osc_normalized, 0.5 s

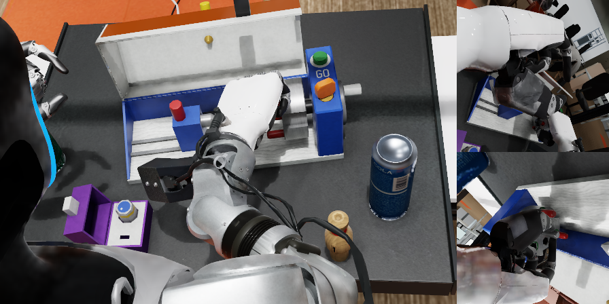R 402 -78 64, 44 -19 -88, 90 12 43, 10, tips 10 90 180, 0 116 179, -11 83 117, -28 85 117, -46 87 119. L 304 117 257, 9 -99 -8, -91 -5 -41, 23, tips 6 -83 183, -4 -124 180, -16 -83 118, -33 -83 117, -51 -87 118. Camera -117 -199 740, 55 19 -81, 11 -98 -16

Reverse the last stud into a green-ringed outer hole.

[-0.118, 0.172, 0.192, 0.295, 0.058, 0.193, 1.00, 0.000, 0.000, 0.000, 0.000, 0.000, 0.000, 0.000, 0.000, 0.000, 0.000, 0.000, 0.000, 0.000, 0.000, 0.000, 0.000, 0.000, 0.000, 0.000, 0.000, 0.000, 0.39, 0.000, 0.000, 0.000, 0.000, 0.000, 0.000, 0.000, 0.000, 0.000, 0.000, 0.000, 0.000, 0.000, 0.000, 0.000]
